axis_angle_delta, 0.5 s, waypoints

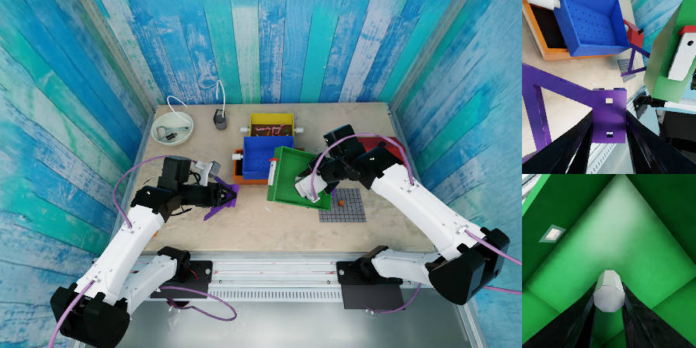R 241 -90 210, 24 56 -80, 64 53 56, 26. L 196 138 186, 26 -75 -61, -28 -66 70, 39. Camera -108 22 852, 49 3 -87, 1 -100 -2

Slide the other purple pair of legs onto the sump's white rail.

right position: 0.0 0.0 0.0; rotation: 0.57 -0.80 -0.18 0.1; gripper: 0.0
left position: -4.2 -6.2 5.0; rotation: -0.88 -0.31 -0.35 18.8; gripper: 0.0
